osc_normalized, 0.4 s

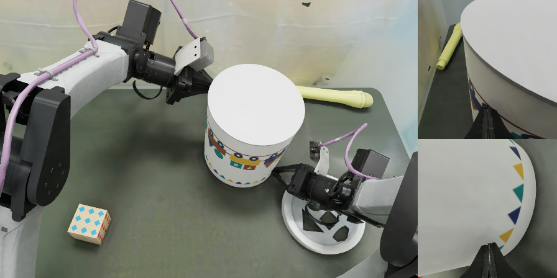R 305 -238 45, 60 62 -50, 5 -66 -75, 0. L 437 -88 173, -4 -93 -37, -100 3 3, 0. Camera -3 -3 713, 50 -11 -86, -5 -99 10

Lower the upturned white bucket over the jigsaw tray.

[0.001, 0.005, 0.000, 0.000, 0.000, 0.000, 1.00, 0.001, 0.002, 0.002, 0.004, -0.002, 0.002, 1.00]
